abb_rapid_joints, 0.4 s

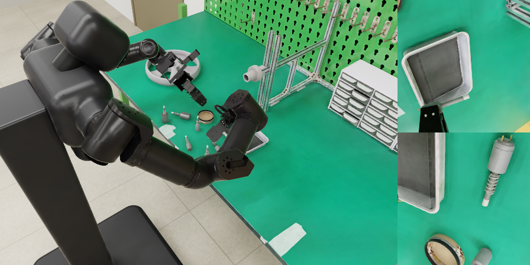R joints -45 -24 41 -74 87 -62 28, 546 -50 115, 34 49 -80, -26 87 42, 21. L joints -29 35 -27 -90 78 59 -1, 516 98 133, 38 -71 -59, -42 -70 58, 11. Camera -158 -785 1059, 42 57 -71, 81 -59 0
T_ROB_R: MoveAbsJ [-45.0,-24.1,41.1,-74.0,87.2,-62.4,28.5], vmax, fine, tool0;
T_ROB_R: g_MoveTo 20.5;
T_ROB_L: MoveAbsJ [-29.2,35.1,-27.4,-90.2,77.5,59.4,-1.0], vmax, fine, tool0;
T_ROB_L: g_MoveTo 11.5;

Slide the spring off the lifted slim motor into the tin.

T_ROB_R: MoveAbsJ [-46.9,-18.9,40.9,-66.1,85.4,-61.2,34.3], vmax, fine, tool0;
T_ROB_R: g_MoveTo 0.0;
T_ROB_L: MoveAbsJ [-32.4,34.9,-29.8,-91.6,77.4,66.3,9.5], vmax, fine, tool0;
T_ROB_L: g_MoveTo 0.0;
